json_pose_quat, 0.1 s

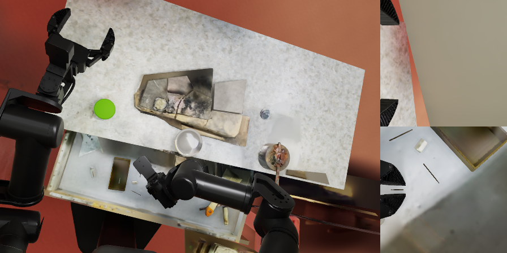R 143 -79 -211, 0 0 -100, 77 -63 0, 12. L 581 231 102, 95 -13 -29, -15 -99 -4, 105. Camera 297 73 860, 8 -22 -97, 22 -95 23
{"right": {"position": [0.143, -0.079, -0.211], "rotation": [0.000, -0.904, -0.428, -0.001], "gripper": 0.012}, "left": {"position": [0.581, 0.231, 0.102], "rotation": [0.030, 0.799, -0.070, 0.596], "gripper": 0.105}}

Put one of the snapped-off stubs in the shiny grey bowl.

{"right": {"position": [0.143, -0.079, -0.212], "gripper": 0.006}}
